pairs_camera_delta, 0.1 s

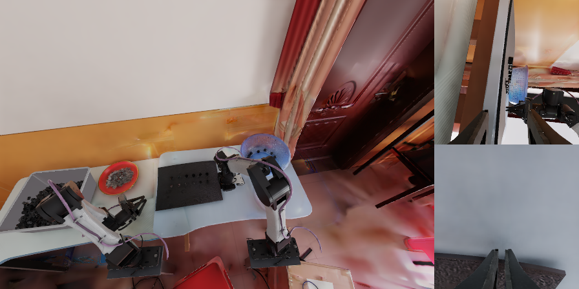R 36 236 925, -13 66 74, 27 74 -61, 5. L -378 283 876, 63 -55 55, 1 -70 -71, 31. Camera 944, 0 -62 -79

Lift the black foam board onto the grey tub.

R: position x=-5 y=-4 z=+9 rotation rx=+0.5 ry=+0.3 rz=+1.0 grip=-1 | L: position x=-11 y=-9 z=+10 rotation rx=+2.2 ry=-4.0 rz=+2.5 grip=+1
